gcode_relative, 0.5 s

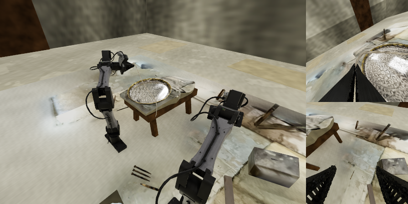R 353 -212 375, 75 31 -58, 39 -92 1, 94. L 288 448 458, 94 -32 -12, -34 -84 -42, 3. Camera -287 -409 847, 55 62 -56, 74 -67 0

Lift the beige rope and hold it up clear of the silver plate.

T1 G91 G1 X-1.8 Y46.1 Z21.4 A3.2 B-6.0 C6.4 S94.0
T2 G91 G1 X-8.9 Y-37.2 Z40.6 A5.2 B-3.4 C-0.5 S0.0
